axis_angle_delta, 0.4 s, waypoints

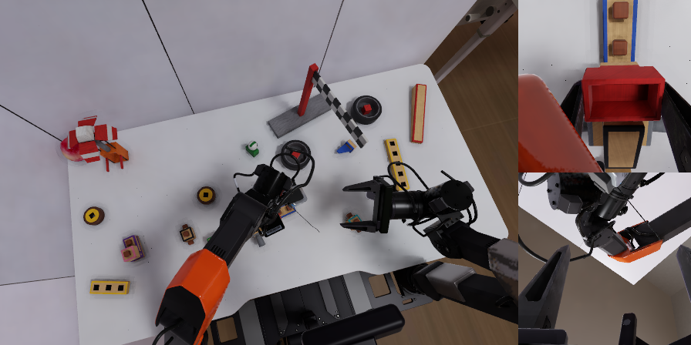R 223 -117 218, 23 97 -3, -81 18 -56, 79. L 271 28 76, 6 -27 -96, -98 -18 -1, 52. Camera 177 86 823, 27 -7 -96, -26 -97 0

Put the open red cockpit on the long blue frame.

right position: 0.0 0.0 0.0; rotation: 0.07 -0.97 0.22 0.1; gripper: 8.0
left position: -0.4 0.7 -1.1; rotation: -0.74 0.52 -0.43 1.2; gripper: 3.5
